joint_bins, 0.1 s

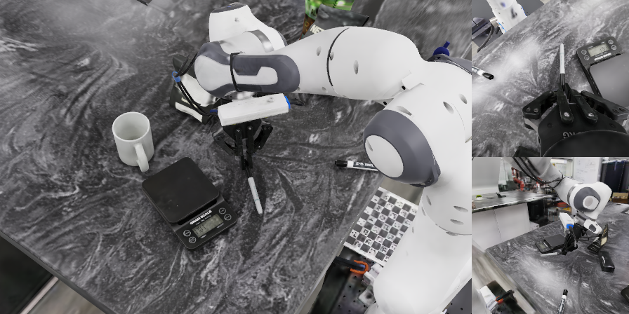R joints -20 4 1 -121 12 101 20, 431 -96 41, -31 32 -89, 71 71 1, 12. Camera 60 600 1186, 28 -50 -82, -87 -50 0

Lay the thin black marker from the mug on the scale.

128 128 128 128 128 128 128 0
